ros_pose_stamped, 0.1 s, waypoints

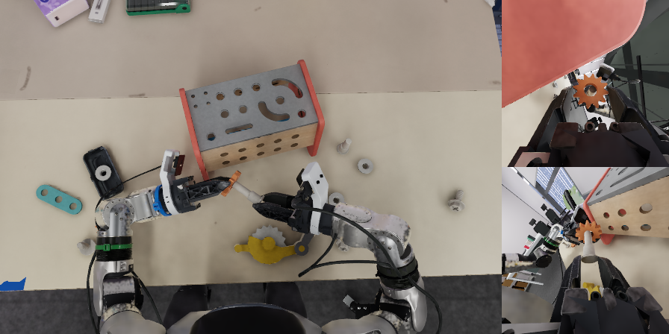R 230 -35 135, 30 91 -30, 65 -42 -63, 24. L 266 27 131, 20 -96 21, -31 14 94, 51. Camera 103 -6 847, 26 -1 -97, -2 -100 1
right_pose: {position: {x: 0.2297, y: -0.0351, z: 0.1347}, orientation: {x: -0.778, y: -0.210, z: -0.327, w: 0.494}}
right_gripper: {position: 0.0245}
left_pose: {position: {x: 0.2659, y: 0.0266, z: 0.1314}, orientation: {x: 0.629, y: -0.023, z: 0.188, w: 0.754}}
left_gripper: {position: 0.0512}

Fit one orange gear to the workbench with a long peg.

right_pose: {position: {x: 0.2400, y: -0.0193, z: 0.1327}, orientation: {x: -0.778, y: -0.210, z: -0.323, w: 0.495}}
right_gripper: {position: 0.0000}
left_pose: {position: {x: 0.2659, y: 0.0266, z: 0.1314}, orientation: {x: 0.630, y: -0.024, z: 0.191, w: 0.753}}
left_gripper: {position: 0.0105}
